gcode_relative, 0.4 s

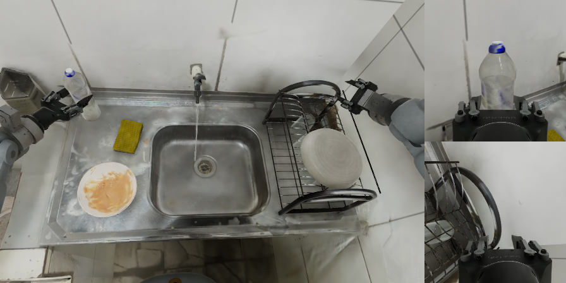R 641 -517 273, 80 -3 -60, 55 -38 75, 44. L 687 292 163, 83 -49 -24, -51 -86 1, 61. Camera 147 -1 864, 46 -14 -88, -6 -99 12

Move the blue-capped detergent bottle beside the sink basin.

T1 G91 G1 X0.0 Y0.0 Z0.0 A0.0 B0.0 C0.0 S43.5
T2 G91 G1 X-0.2 Y-0.4 Z-0.4 A0.0 B0.0 C0.0 S20.8
